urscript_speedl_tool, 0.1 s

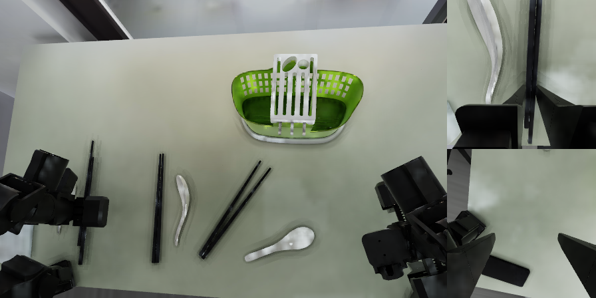R 203 668 -8, 1 100 -1, -25 1 97, 86. L -446 750 40, 0 100 -1, 100 0 -4, 11. Camera 775, -16 96 23, 99 16 0

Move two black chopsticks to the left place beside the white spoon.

speedl(in_tool([0.000, 0.000, 0.000, 0.00, 0.00, 0.00]), a=5) # right
rq_move(0) # right
speedl(in_tool([0.002, 0.001, 0.019, 0.00, 0.00, 0.00]), a=5) # left
rq_move(241) # left
